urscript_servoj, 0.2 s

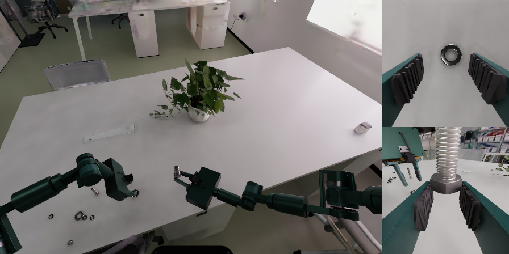R joints -66 84 23 -44 27 -29 3, 423 56 115, 46 87 -15, 88 -47 0, 31. L joints 65 69 -45 -86 -35 77 9, 397 282 51, 9 -22 -97, -90 -43 1, 54. Torso joints 19. Base. Camera 59 2 853, 66 0 -75, 0 -100 0
servoj([-1.1554, 1.4716, 0.4066, -0.7736, 0.4688, -0.5047, 0.0575]) # right
rq_move(155) # right
servoj([1.1332, 1.2116, -0.7822, -1.5085, -0.6103, 1.3423, 0.1654]) # left
rq_move(84) # left
set_torso([0.019])
set_base([0.000, 0.000, 0.0000])

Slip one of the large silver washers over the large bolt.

rq_move(255) # right
servoj([1.1427, 1.2204, -0.7815, -1.4616, -0.6028, 1.2939, 0.1843]) # left
rq_move(83) # left
set_base([0.000, 0.000, 0.0001])
